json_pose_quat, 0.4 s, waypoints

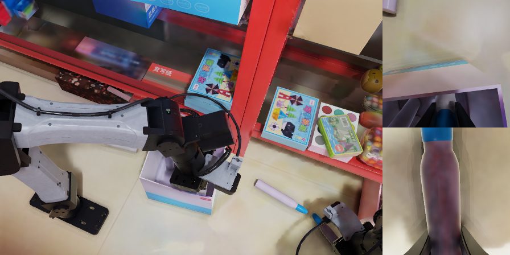R 166 -335 14, 6 8 -99, 80 -60 0, 22. L 154 17 127, 1 -32 -95, -100 -1 -1, 16. Camera -78 -51 811, 45 19 -87, 39 -92 0
{"right": {"position": [0.166, -0.335, 0.014], "rotation": [0.024, -0.892, -0.449, -0.045], "gripper": 0.022}, "left": {"position": [0.154, 0.017, 0.127], "rotation": [0.113, 0.702, -0.693, 0.119], "gripper": 0.016}}

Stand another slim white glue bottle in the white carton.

{"right": {"position": [0.161, -0.334, 0.033], "rotation": [0.035, -0.892, -0.450, -0.041], "gripper": 0.000}, "left": {"position": [0.154, 0.017, 0.123], "rotation": [0.114, 0.709, -0.687, 0.113], "gripper": 0.000}}
